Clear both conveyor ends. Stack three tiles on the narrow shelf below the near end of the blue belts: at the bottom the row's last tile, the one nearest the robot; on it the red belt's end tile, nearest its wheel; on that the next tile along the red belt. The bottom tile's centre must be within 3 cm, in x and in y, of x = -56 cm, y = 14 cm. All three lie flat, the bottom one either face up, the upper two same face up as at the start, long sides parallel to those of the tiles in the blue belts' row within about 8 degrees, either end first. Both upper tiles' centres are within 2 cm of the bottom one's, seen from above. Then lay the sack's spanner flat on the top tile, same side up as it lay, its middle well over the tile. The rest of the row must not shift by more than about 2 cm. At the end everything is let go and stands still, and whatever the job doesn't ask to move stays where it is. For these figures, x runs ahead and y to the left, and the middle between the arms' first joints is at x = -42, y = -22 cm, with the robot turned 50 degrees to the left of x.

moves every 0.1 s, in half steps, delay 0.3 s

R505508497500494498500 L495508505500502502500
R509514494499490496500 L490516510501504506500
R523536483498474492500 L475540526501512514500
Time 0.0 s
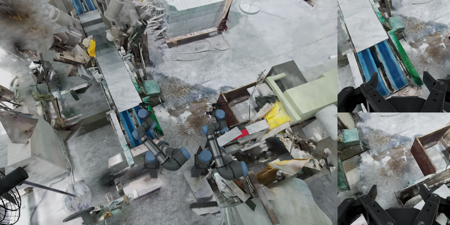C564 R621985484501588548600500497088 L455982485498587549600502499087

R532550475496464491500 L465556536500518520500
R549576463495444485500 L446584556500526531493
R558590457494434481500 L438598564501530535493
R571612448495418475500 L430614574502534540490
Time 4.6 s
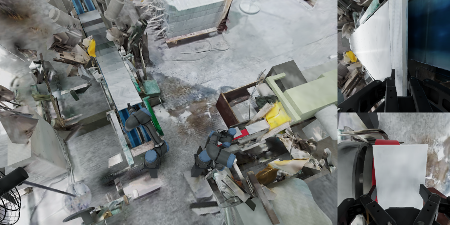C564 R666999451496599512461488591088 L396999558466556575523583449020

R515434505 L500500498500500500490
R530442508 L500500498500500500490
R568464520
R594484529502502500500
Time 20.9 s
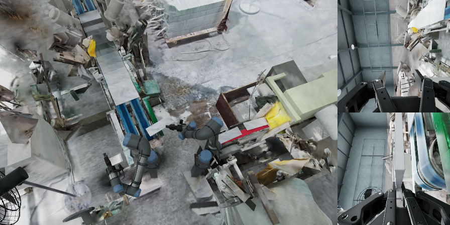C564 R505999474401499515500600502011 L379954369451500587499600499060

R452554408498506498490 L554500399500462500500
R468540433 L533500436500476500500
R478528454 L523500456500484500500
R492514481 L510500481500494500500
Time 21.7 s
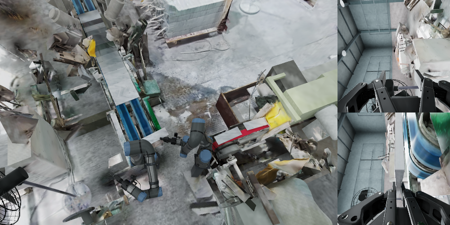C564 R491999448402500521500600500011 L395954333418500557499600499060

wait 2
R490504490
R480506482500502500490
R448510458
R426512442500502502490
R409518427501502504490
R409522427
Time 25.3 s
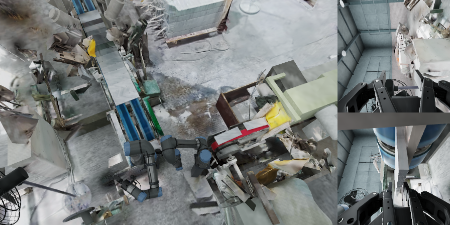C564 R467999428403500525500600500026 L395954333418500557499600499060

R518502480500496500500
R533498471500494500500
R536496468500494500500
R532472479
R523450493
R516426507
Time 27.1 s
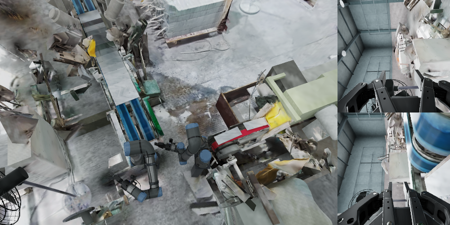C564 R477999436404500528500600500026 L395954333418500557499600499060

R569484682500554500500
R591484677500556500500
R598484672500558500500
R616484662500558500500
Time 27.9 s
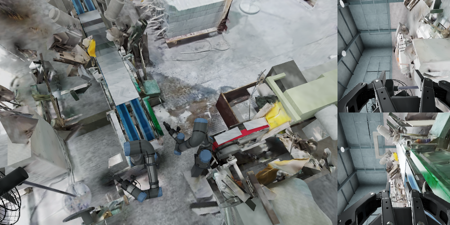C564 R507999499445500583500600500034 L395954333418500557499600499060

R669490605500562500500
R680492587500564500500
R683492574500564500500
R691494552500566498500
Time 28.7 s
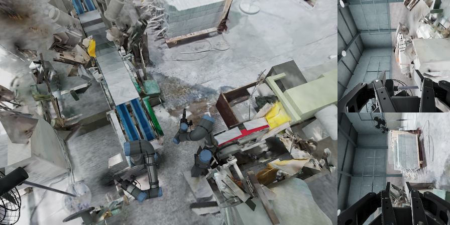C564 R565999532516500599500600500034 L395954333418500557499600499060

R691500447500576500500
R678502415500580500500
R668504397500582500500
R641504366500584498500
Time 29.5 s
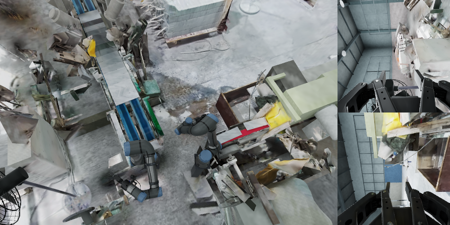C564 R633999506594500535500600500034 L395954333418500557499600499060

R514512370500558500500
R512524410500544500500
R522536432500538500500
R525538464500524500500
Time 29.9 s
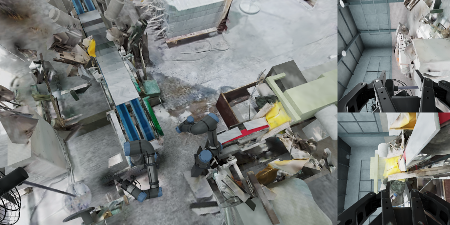C564 R640999481600500495500600500034 L395954333418500557499600499060

R522530479500518500500
R511516496500508500500
R505506497
R500500500
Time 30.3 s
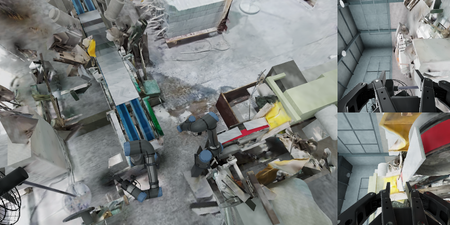C564 R644999470596500473500600500034 L395954333418500557499600499060

hold
R505512497
R511522496
R525542491
R534554487500498500500
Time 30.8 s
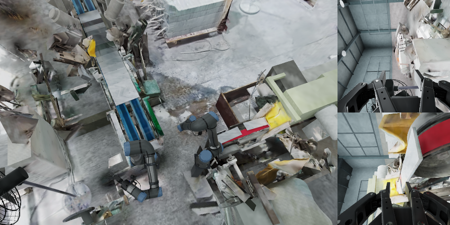C564 R645999469596500471500600500034 L395954333418500557499600499060

R544554485
R546542484
R550522485
R552508483
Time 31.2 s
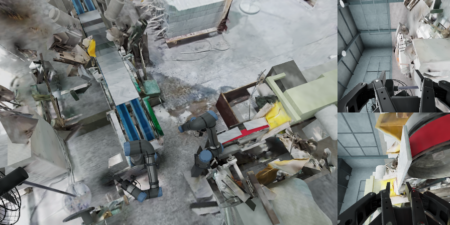C564 R649999468596501471500600501034 L395954333418500557499600499060

R552500483
R550500485
R540500487500500500494
R533500491500500500494
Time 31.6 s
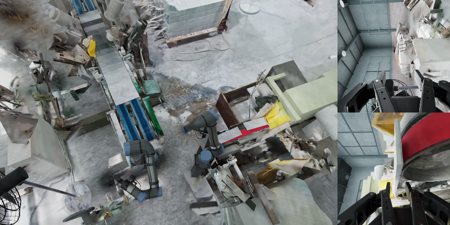C564 R658999465596500472500600500034 L395954333418500557499600499060

R517498494500500500467
R508498498500500500472
R500498498500500500474
R500498498500500498490
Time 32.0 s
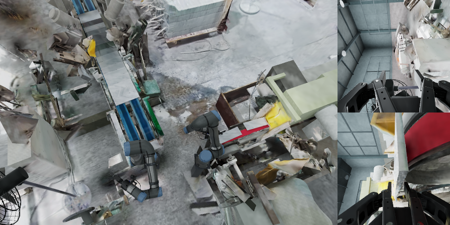C564 R666999463596500472500600500027 L395954333418500557499600499060

R500498498500500498490
R500498500498500500490
R498488500
R498476498
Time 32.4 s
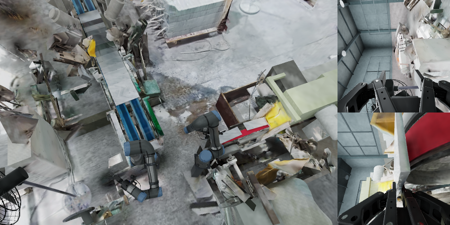C564 R666999463596500472500600500011 L395954333418500557499600499060

R489448504
R482430510
R476416530502494498490
R476416542502490498490
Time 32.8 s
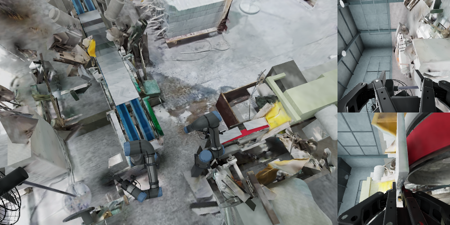C564 R665999463596500472499600500011 L395954333418500557499600499060

R489442574502474500490
R500466596500462500490
R499488633500442500490
R487488654500432500490
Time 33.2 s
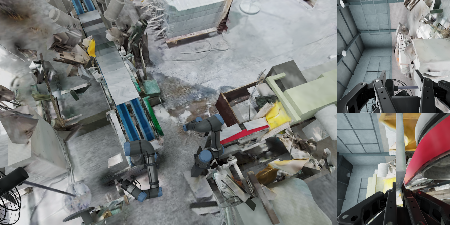C564 R661999470597500478500600500011 L395954333418500557499600499060

R456492677500420500490
R432492682500416500490
R393496672500414500490
R373498655500414500490
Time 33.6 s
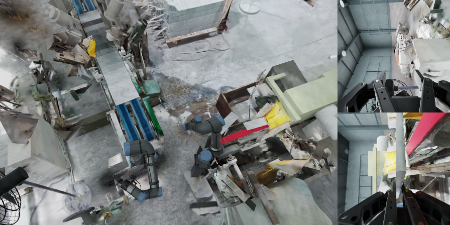C564 R660999492599500512500600500011 L395954333418500557499600499060

R343500629500416500490
R333500611500418500490
R313502582500422500490
R309504563500424500490
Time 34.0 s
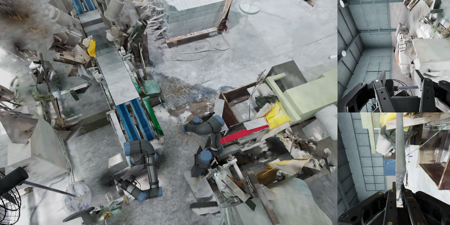C564 R638999526574500567500600500011 L395954333418500557499600499060

R299506534500426500490
R299506518500428502490
R297508490500430502490
R298508473500430502490
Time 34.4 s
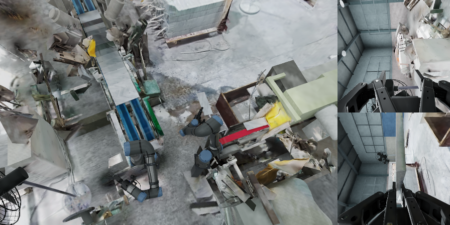C564 R603999539534500594501600499011 L395954333418500557499600499060

R303510448500432502490
R306508435500434502490
R316510414500436502490
R322510403500436502490
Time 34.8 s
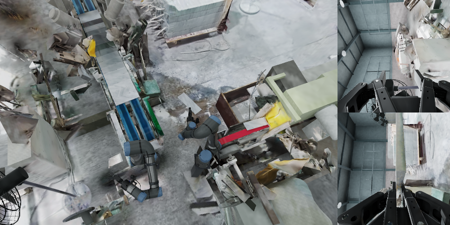C564 R571999536496501600501600499011 L395954333418500557499600499060

R334512384500436502490
R343512374500438502490
R357516356500438500490
R364516349500438500490
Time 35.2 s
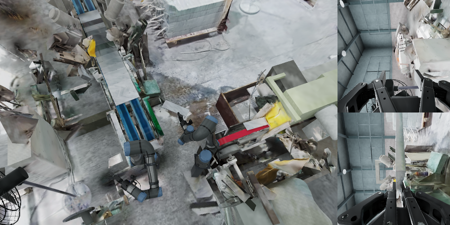C564 R538999520456500590500600500011 L395954333418500557499600499060

R381518335500440500490
R390516329500440502490
R414518326500444500490
R428516331500446500490
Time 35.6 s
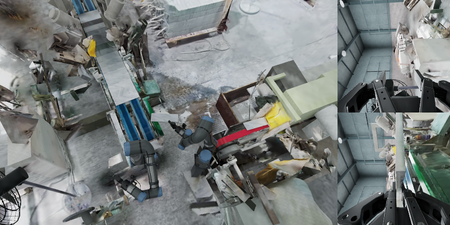C564 R512999494425500566501600500011 L395954333418500557499600499060

R449514357500456500490
R459512382498464502490
R476508423498476500490
R483506446498484500490
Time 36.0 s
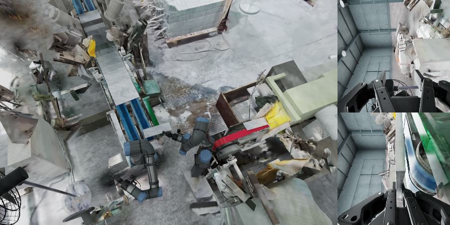C564 R496999463407501536501600500011 L395954333418500557499600499060

R492500479500494500490
R496500491
hold
hold
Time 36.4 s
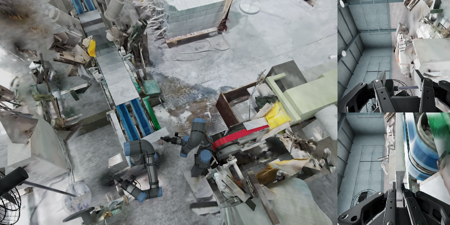C564 R491999448402501521500600500011 L395954333418500557499600499060

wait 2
R488500490
R476504483
R446510458
R425514444500502502490
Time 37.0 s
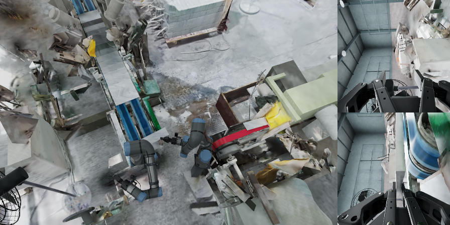C564 R491999448402500522500600500011 L395954333418500557499600499060

R409518427
R407522428501502504490
R429532443
R451540461
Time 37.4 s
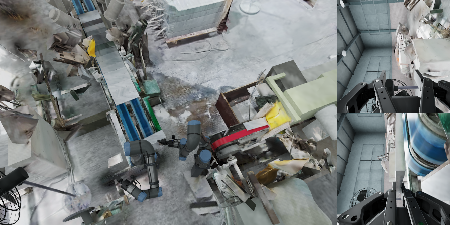C564 R482999441402500522500600500011 L395954333418500557499600499060

R480554482500500502490
R487558486
R497568495501500504490
R497568496
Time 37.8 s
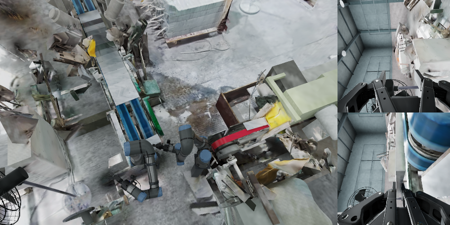C564 R470999431403498522498600500011 L395954333418500557499600499060

R503570495
R503566493500500502490
R509556484
R511550475500498502490
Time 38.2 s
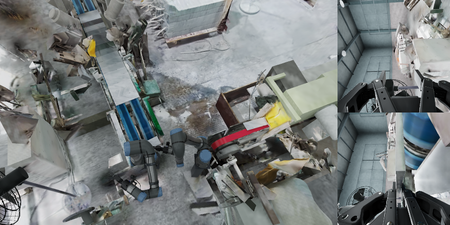C564 R469999430403496522496600501011 L395954333418500557499600499060

R514542470
R515544472
R510536479
R506532489500504498490
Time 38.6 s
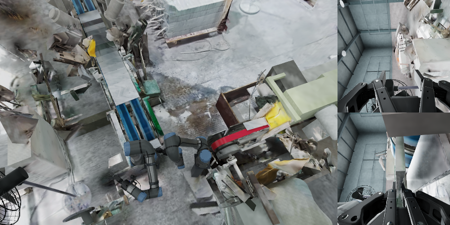C564 R471999426402495521495600501011 L395954333418500557499600499060

R501524496500506498490
R499522496500506498490
R499516496
R497512496500504500490
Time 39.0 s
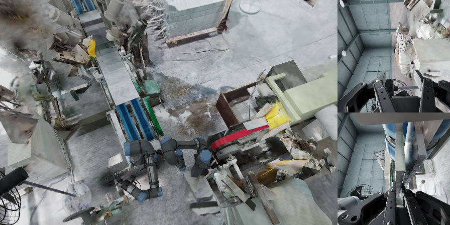C564 R472999424403496523496600501011 L395954333418500557499600499060

R500508498499502496514
R500506500498502492500
R500504500498500492516
R500504500499500496506
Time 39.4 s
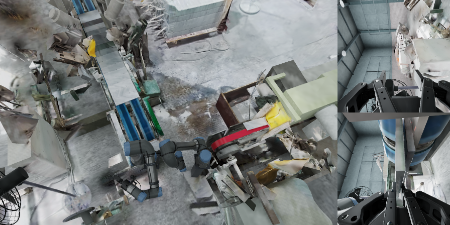C564 R472999423403497525497600501011 L395954333418500557499600499060

R506506489500498498500
R509504476500496500500
R515508464500494500500
R516508460500492500500
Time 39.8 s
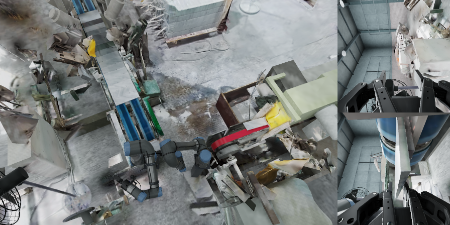C564 R472999423403500525500600500026 L395954333418500557499600499060

R504524471
R490536480
R473532489
R467516487
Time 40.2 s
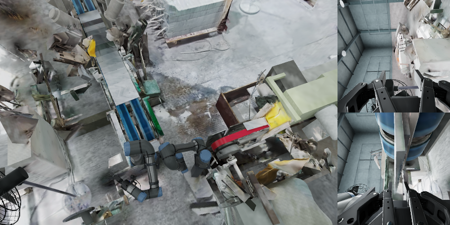C564 R474999417402499522499600500026 L395954333418500557499600499060

R468504492
R472500496
R483500506
R485498507
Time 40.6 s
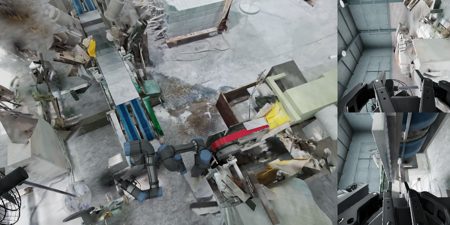C564 R469999414402500521500600500026 L395954333418500557499600499060

R488498513
R488496511
R489496515
R487496515
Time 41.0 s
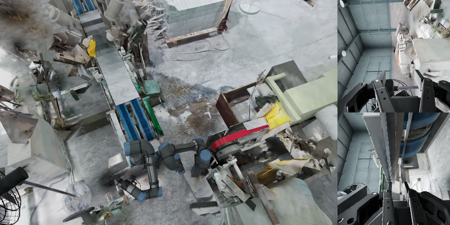C564 R466999415402500521500600500026 L395954333418500557499600499060

R487496515
R486496513
R488496513
R490496512
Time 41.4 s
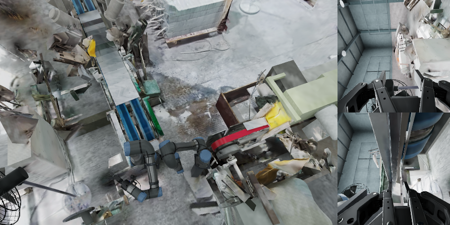C564 R464999417402500521500600500027 L395954333418500557499600499060

R495498507
R497500505
hold
hold
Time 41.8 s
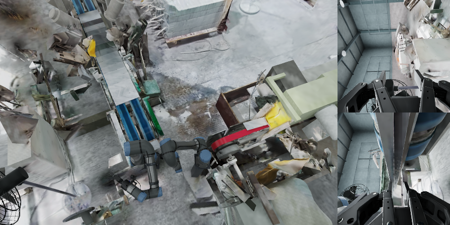C564 R462999419402500521500600500027 L395954333418500557499600499060

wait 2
R515500501
R528498504
R548496506
R555494509
R553474511
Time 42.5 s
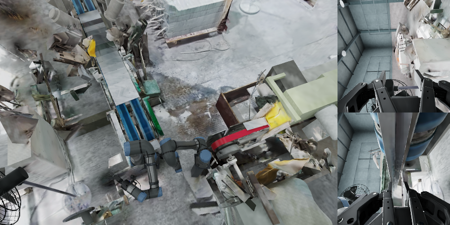C564 R463999420402499521499600500027 L395954333418500557499600499060

R542452514
R528432517
R522426518
R509412523
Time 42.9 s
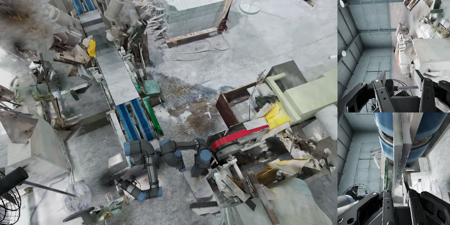C564 R472999421402499521499600500027 L395954333418500557499600499060

R497402525
R495388524
R502384518
R509392525500502498500
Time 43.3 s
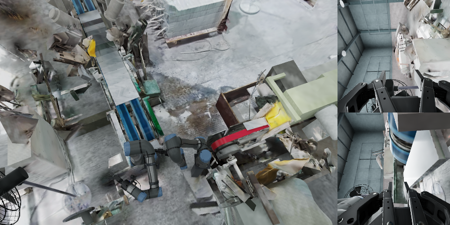C564 R475999425402500521500600500027 L395954333418500557499600499060

R511404534500506498500
R512436567500514500500
R509460592500518500500
R511484639500528500506
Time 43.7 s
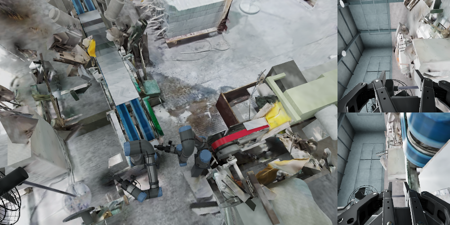C564 R475999429402500522500600500027 L395954333418500557499600499060

R514486663500532498506
R527488684500538500507
R536490689500538498500
R552492687500540500500
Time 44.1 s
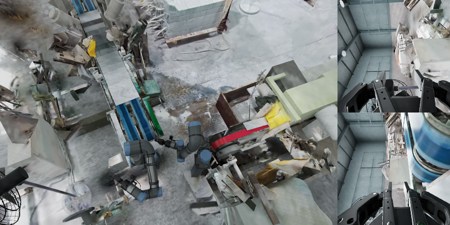C564 R477999448406500534500600500030 L395954333418500557499600499060

R560492686500538498500
R575494682500538500500
R583492679500538498500
R596494672500540500500
